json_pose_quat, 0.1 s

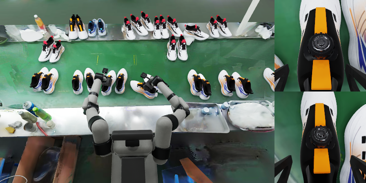R 545 -143 83, 23 30 -93, 80 -60 1, 89. L 610 226 52, 37 -10 -92, -26 -96 0, 89. Camera -179 -4 1315, 48 -3 -88, -5 -100 1
{"right": {"position": [0.545, -0.143, 0.083], "rotation": [0.084, -0.877, -0.441, -0.173], "gripper": 0.089}, "left": {"position": [0.610, 0.226, 0.052], "rotation": [0.025, 0.972, -0.131, 0.193], "gripper": 0.089}}

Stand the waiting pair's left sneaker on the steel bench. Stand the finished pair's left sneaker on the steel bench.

{"right": {"position": [0.543, -0.142, 0.072], "rotation": [0.083, -0.878, -0.440, -0.169]}, "left": {"position": [0.610, 0.223, 0.047], "rotation": [0.027, 0.972, -0.132, 0.191]}}
